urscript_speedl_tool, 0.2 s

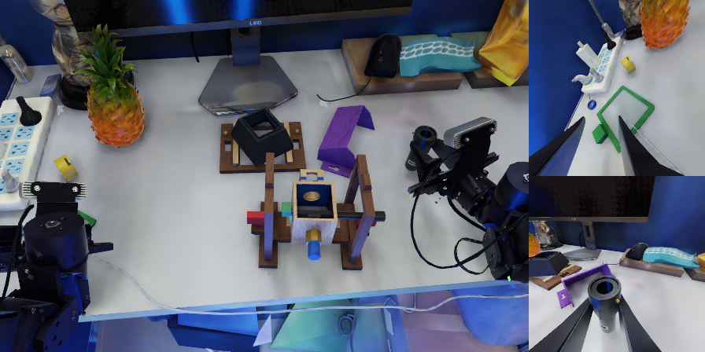R 269 526 465, -42 9 90, 91 0 42, 31. L -334 534 308, -57 41 71, 79 52 34, 45. Camera 607, 0 80 61, 100 0 0

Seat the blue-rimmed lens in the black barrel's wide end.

speedl(in_tool([0.000, 0.000, 0.000, 0.00, 0.00, 0.00]), a=5) # right
rq_move(255) # right
speedl(in_tool([-0.037, -0.073, 0.093, 0.14, -0.23, -0.63]), a=5) # left
rq_move(123) # left
